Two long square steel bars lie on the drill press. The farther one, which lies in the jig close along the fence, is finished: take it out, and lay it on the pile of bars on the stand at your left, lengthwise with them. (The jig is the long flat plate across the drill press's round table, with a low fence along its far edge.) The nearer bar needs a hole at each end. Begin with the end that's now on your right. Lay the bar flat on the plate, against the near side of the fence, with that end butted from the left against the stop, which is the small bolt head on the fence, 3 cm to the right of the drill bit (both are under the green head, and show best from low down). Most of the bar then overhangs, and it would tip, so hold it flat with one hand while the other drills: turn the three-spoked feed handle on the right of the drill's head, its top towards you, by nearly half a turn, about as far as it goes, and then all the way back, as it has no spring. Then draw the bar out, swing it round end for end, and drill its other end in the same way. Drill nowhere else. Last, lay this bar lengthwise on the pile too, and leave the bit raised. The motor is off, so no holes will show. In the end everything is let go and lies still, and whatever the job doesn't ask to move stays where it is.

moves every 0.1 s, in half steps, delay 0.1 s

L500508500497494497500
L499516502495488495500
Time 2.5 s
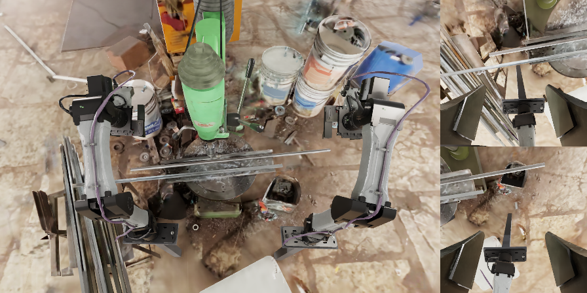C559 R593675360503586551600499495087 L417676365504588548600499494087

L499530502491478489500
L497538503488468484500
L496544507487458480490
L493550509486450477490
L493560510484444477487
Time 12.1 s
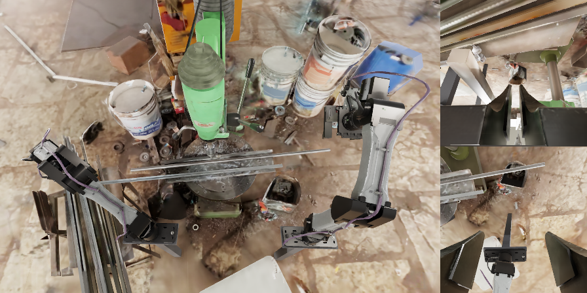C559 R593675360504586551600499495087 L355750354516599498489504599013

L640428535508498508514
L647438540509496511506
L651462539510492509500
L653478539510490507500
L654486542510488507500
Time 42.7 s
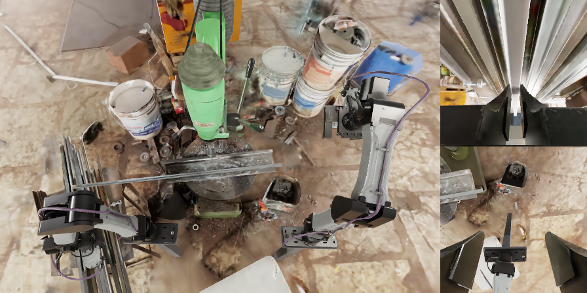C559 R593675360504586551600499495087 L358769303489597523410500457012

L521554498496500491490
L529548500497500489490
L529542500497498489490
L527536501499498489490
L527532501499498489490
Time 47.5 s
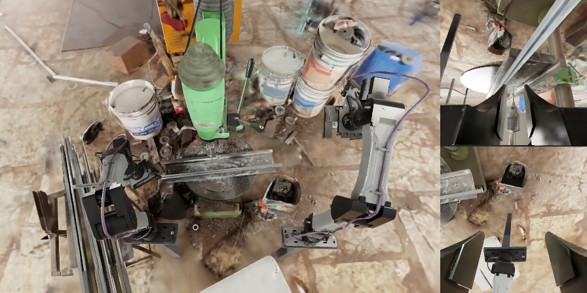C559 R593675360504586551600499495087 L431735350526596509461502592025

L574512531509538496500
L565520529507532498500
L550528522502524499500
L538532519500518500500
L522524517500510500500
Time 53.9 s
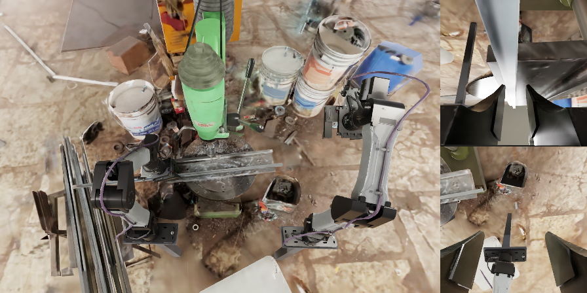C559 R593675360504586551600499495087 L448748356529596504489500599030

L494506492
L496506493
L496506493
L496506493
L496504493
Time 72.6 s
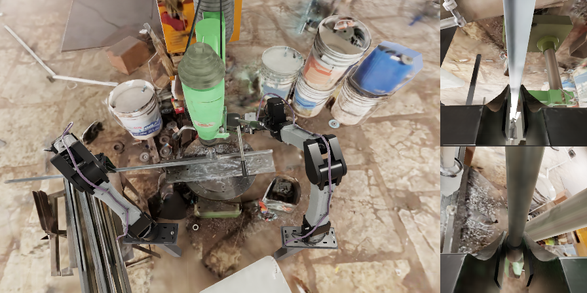C559 R507716399403521512499448586021 L374746361519598502486501599013

R510512501492504498490 L503500503
R510512501492506498490 L503500503
R510512501492506498490 L505500504
R510512501492506498490 L503500503
R510512501492506498490 L503500503
R510512501492506498490 L503500503
R510512501492506498490 L503500503
R510512501492506498490 L503500503
R510512501492506498490 L503500503
R510516493486506498490 L503500503
R509522484480508498490 L503500503
R508532457462512502490 L503500503
R509542430445516503490 L503500503
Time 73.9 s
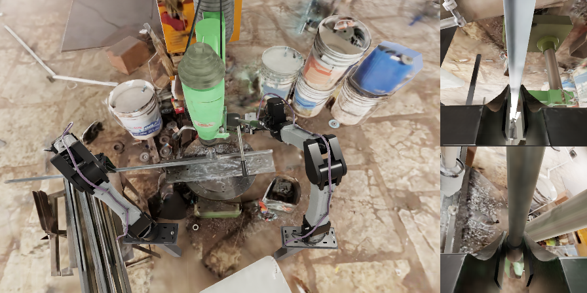C559 R507717397403521510498452587021 L374746361519598502486501599013

R509544401426524504490 L503500503
R509536386416530503490 L503500503
R511520372405534504490 L503500503
R512504364401536505490 L503500503
R513482360398538507490 L503500503
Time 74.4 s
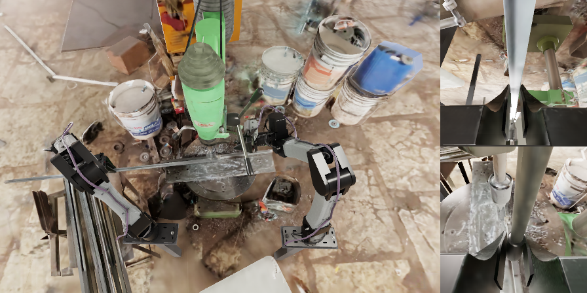C559 R508721376402520507506495600022 L374746361519598502486501599013

R513464358396538506490 L503500503
R513438365396536508490 L503500503
R514420369394534507490 L503500503
R515398382392534509490 L503500503
R514382394392534509490 L503500503
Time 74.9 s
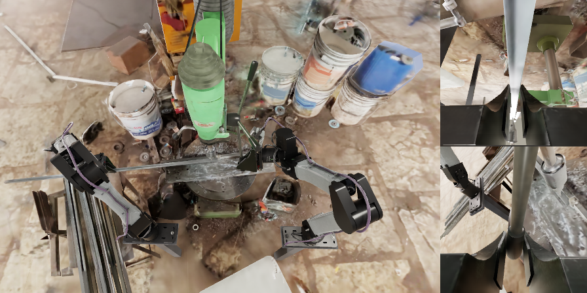C559 R510711349403522510521555581022 L374746361519598502486501599013

R514366415392534509490 L503500503
R513354431389534510490 L503500503
R513342456387534510490 L503500503
R511330474387536512490 L503500503
R512324503386536513490 L503500503
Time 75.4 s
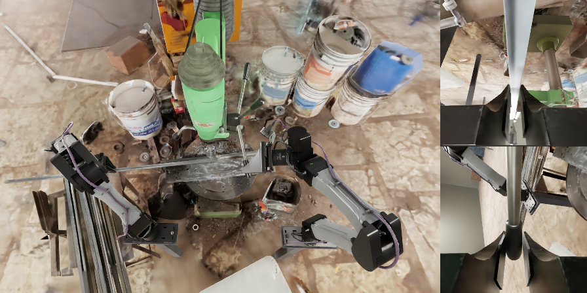C559 R513686334404525510527592527022 L374746361519598502486501599013

R510320524385538515490 L503500503
R507334548392538515490 L503500503
R505354564396538514490 L503500503
R501384571407534511490 L503500503
R499408570417530508490 L503500503
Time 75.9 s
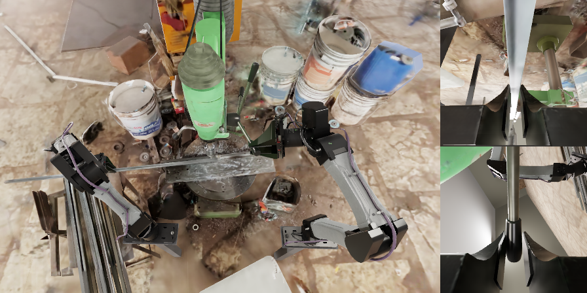C559 R516653341403524510517587453022 L374746361519598502486501599013

R494438557436524505490 L503500503
R494460544451520503490 L503500503
R492480527469516500490 L503500503
R491490516480512498490 L503500503
R490496512486510498490 L503500503
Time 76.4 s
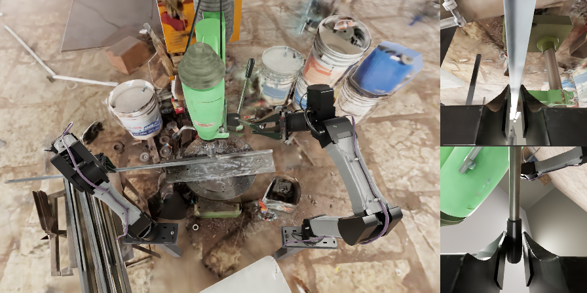C559 R517644349403524511510572431022 L374746361519598502486501599013

R489500509490510497490 L503500503
R489500509490510497490 L503500503
R489500509493508496490 L503500503
R490500507495508496490 L503500503
R492500508497508497490 L503500503
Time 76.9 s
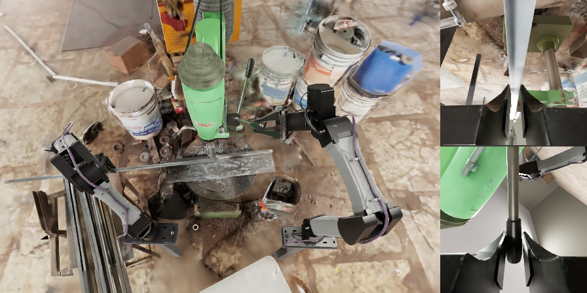C559 R517644349404524511508569428022 L374746361519598502486501599013

R492502506499506498490 L503500503
R493504504 L503500503
R493504504 L503500503
R493504504 L503500503
R493504504 L503500503
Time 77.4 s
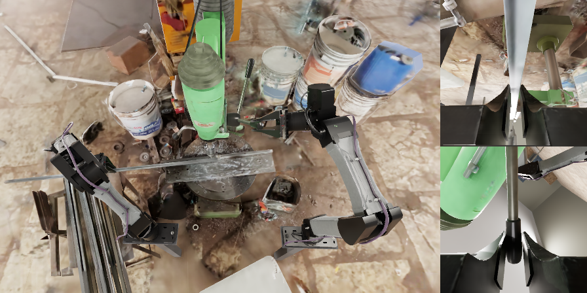C559 R517643350404524512507567426022 L374746361519598502486501599013

R493504504 L503500503
R493504504503504497490 L503500503
R493504504503504497490 L503500503
R493504504503504497490 L503500503
R493504504503504497490
R493504504503504497490 L499498502501504496490
R493504504503504497490 L494498498499506498490
R493504504503504497490 L487498494498508499490
R493504504503504497490 L483494487499512498490
R493504504503504497490 L477490477501516498490
R493504504503504497490 L479482473507520496490
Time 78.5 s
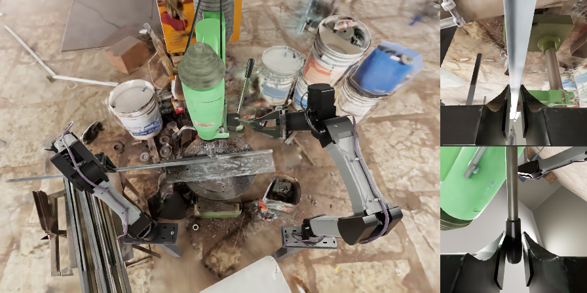C559 R517643350404524512507567426022 L374746362520598501487502599013

R493504504503504497490 L480476467514524494490
R493504504503504497490 L480460467520526495490
R493504504503504497490 L480444467523532498490
R493504504503504497490 L473424471527536508490
R493504504503504497490 L463406475532540518490
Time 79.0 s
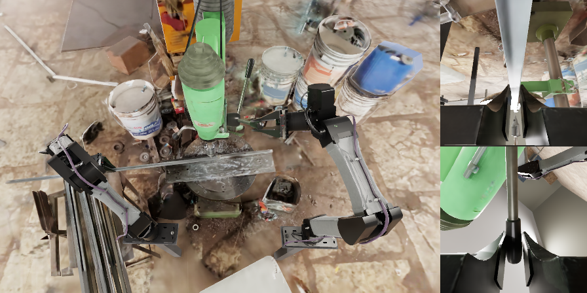C559 R517643350404524512507567426022 L374744361528596507489496599012

R493504504503504497490 L452386478537542525490
R493504504503504497490 L446376478537542531490
R493504504503504497490 L438376478535540537490
R493504504503504497490 L431382478533540545490
R493504504503504497490 L429384478532540549490
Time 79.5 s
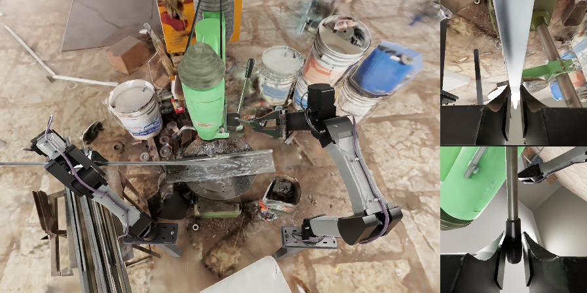C559 R517643350404524512507567426022 L371728362527594521502478597012

R493504504503504497490 L429384478531540552490
R493504504503504497490 L430384482527540558490
R493504504503504497490 L432382485526540561490
R493504504503504497490 L430384491525540565490
R493504504503504497490 L429384494524540569490
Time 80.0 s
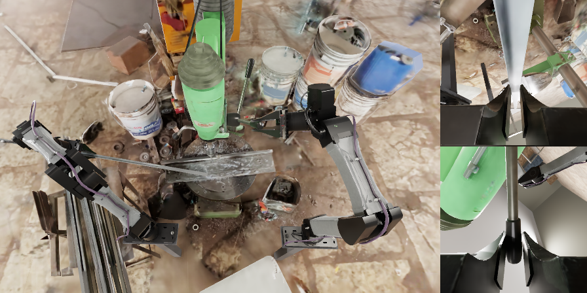C559 R517643350404524512507567426022 L365712363518593531519466592012

R493504504503504497490 L431384503523538573490
R493504504503504497490 L429384509522536577490
R493504504503504497490 L428386519521534581490
R493504504503504497490 L427390529519534586490
R493504504503504497490 L423394536518532590490
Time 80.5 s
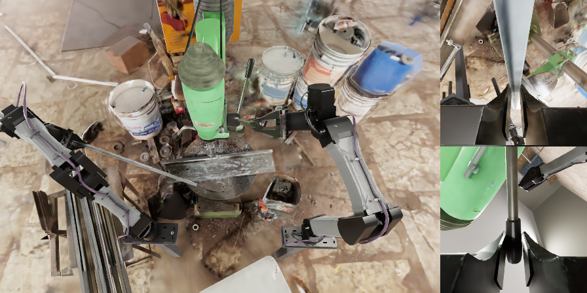C559 R517643350404524512507567426022 L363696367507592540539461584012

R493504504505504497490 L418394541517530594490
R493504504505504497490 L413394544516528596490
R493504504503504497490 L407394549518526599490
R493504504503504497490 L402400553517526601490
R493504504503504497490 L398404558515524600490
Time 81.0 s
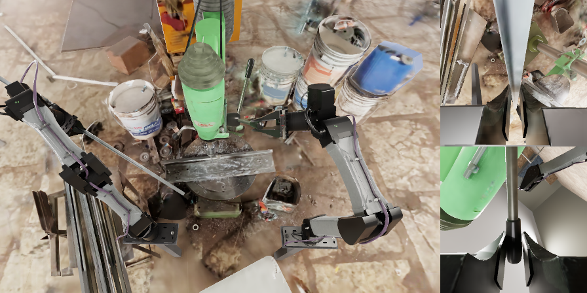C559 R517643350404524512507567426022 L366683375493589546561467572012

R493504504503504497490 L398406560515526602490
R493504504503504497490 L395406562517526602490
R493504504505504497490 L395408555515526602490
R493504504505504497490 L391402554517526602490
R493504504505504497490 L389398546517526601490
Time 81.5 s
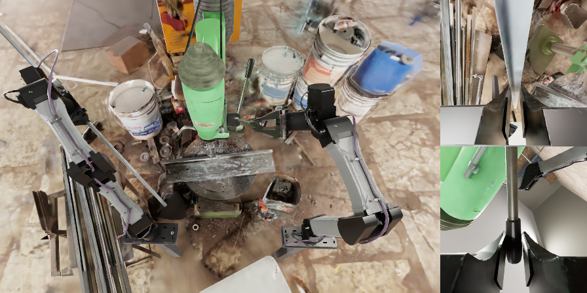C559 R517643350404524512507567426022 L371678381486587548581481556012

R493504504503504497490 L392400538516526598490
R493504504503504497490 L394408530514526591490
R493504504503504497490 L395414524510524588490
R493504502505504497490 L396418521511522584490
R493504504505504497490 L396422522512522582490
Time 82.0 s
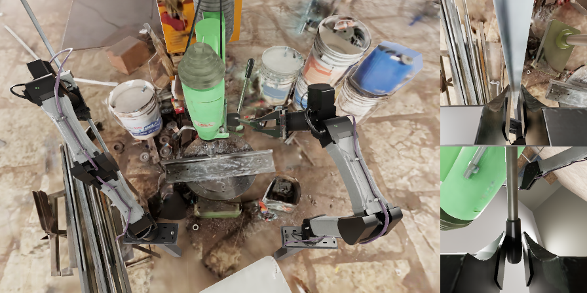C559 R517643350404524512507567426022 L373675383485585550593495537012

R493504504503504497490 L393424524515520579490
R493504504503504497490 L393424524516518577490
R493504504505504497490 L395424524518516576490
R493504504505504497490 L399422525519514574490
R493504502505504497490 L401422526522510571490
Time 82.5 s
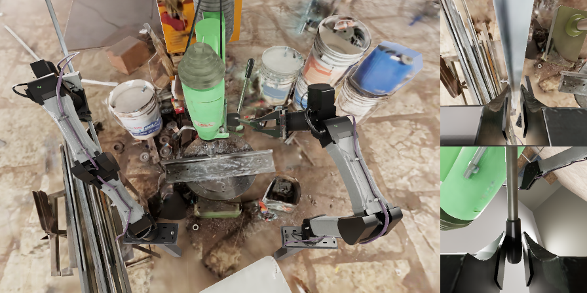C559 R517643350404524512507567426022 L374677381487587547597502523012

R493504504503504497490 L401414526526508570490
R493504504503504497490 L396412529528504568490
R493504504505504497490 L396406529530502569490
R493504504505504497490 L396402531532500569490
R493504504505504497490 L396402531533500568490
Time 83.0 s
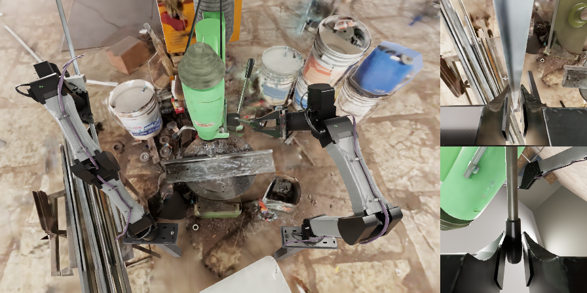C559 R517643350404524512507567426022 L375679381489589544598503518012

R493504504505504497490 L396402529533500568490
R493504504503504497490 L398404531533500568490
R493504504505504497490 L403410533531498565490
R493504504505504497490 L407418536529496560490
R493504504505504497490 L411434541527496551490
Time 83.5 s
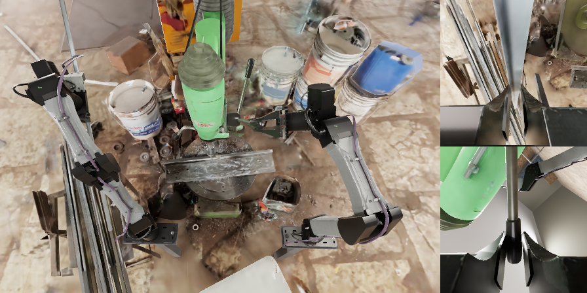C559 R517643350404524512507567426022 L373674379483586548598511515012

R493504504505504497490 L418452547523494542490
R493504504503504497490 L428466548520492533490
R493504504505504497490 L441472546520492526490
R493504504505504497490 L454476545519494520490
R493504504505504497490 L462478545518496516490
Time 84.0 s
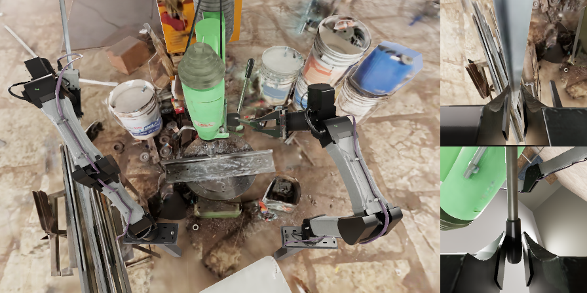C559 R517643350404524512507567426022 L367669379472582550596524515012

R493504504505504497490 L469480543517498513490
R493504504505504497490 L475484539516498511490
R493504504505504497490 L479488536514498508490
R493504504505504497490 L483490531511500505490
R493504504505504497490 L487494523509500505490
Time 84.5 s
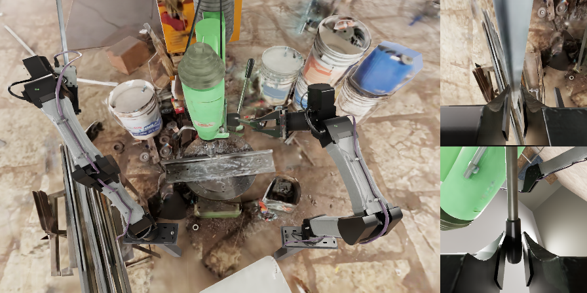C559 R517643350404524512507567426022 L364667382467577554594528518012

R493504504503504497490 L493498517
R493504504505504497490 L497502512
R493504504505504497490 L500502506
R493504504503504497490
R493504502505504497490 L505496497
